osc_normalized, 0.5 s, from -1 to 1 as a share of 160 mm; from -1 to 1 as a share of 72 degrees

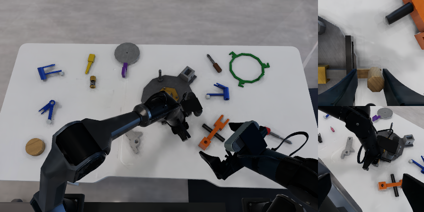R 164 -135 270, 51 55 -67, 70 -71 -5, 99. L 288 -54 41, 11 -24 -97, -93 -38 -1, 35. Camera 2 1 852, 40 2 -92, 2 -100 -1

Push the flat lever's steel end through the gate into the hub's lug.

[0.254, 0.008, -0.316, 0.141, -0.139, -0.084, -1.00, 0.090, 0.134, 0.458, -0.056, -0.051, 0.035, 0.30]
